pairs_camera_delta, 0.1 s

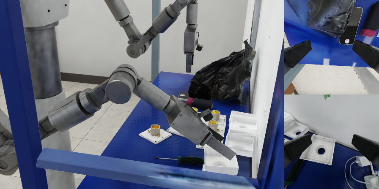R 211 134 840, 80 57 17, 4 24 -97, 94. L 215 -130 1456, 2 91 41, -23 40 -89, 94. Camera 604, 0 -91 -41

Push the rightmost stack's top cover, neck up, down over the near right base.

R: position x=+5 y=+0 z=-3 rotation rx=+7.8 ry=+5.9 rz=+8.8 | L: position x=-2 y=+1 z=+1
